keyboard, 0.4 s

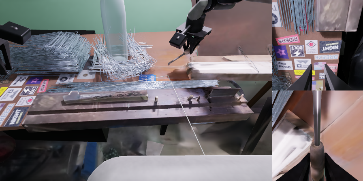R 214 276 494, 14 98 11, -68 1 74, 21. L -345 213 286, 1 100 1, 7 1 -100, 18. Base. Camera 369, 0 72 70, 100 0 0

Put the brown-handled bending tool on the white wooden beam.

R> d64 f1 s27 e21 x21 L> z2
